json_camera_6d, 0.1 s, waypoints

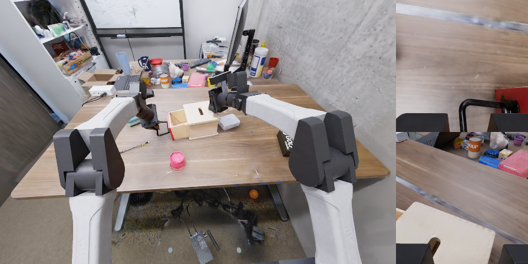R 66 -114 686, -53 -20 83, 80 -44 40, 20. L -198 -16 702, 10 16 98, 97 -22 -6, 7. Camera 542, -1 -69 -73
{"right": {"position": [0.066, -0.114, 0.686], "rotation": [-0.285, -0.874, -0.394, 0.801, -0.443, 0.403], "gripper": 0.020}, "left": {"position": [-0.198, -0.016, 0.702], "rotation": [-0.210, -0.961, 0.180, 0.973, -0.223, -0.060], "gripper": 0.007}}

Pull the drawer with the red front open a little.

{"right": {"position": [0.068, -0.104, 0.694], "rotation": [-0.296, -0.885, -0.359, 0.809, -0.432, 0.398], "gripper": 0.021}, "left": {"position": [-0.205, -0.011, 0.704], "rotation": [-0.199, -0.962, 0.188, 0.976, -0.212, -0.048], "gripper": 0.000}}
